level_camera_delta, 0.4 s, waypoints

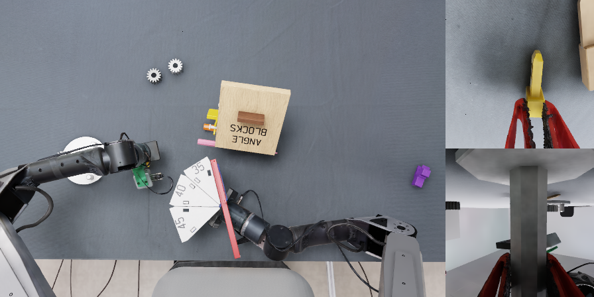R -68 915 -15, -81 33 48, -51 0 -86, 24. L -233 965 102, -3 99 15, -98 0 -20, 13. Camera 995, -1 99 11, 100 1 0

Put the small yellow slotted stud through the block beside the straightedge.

R501502500499501499476 L499466499500500500487
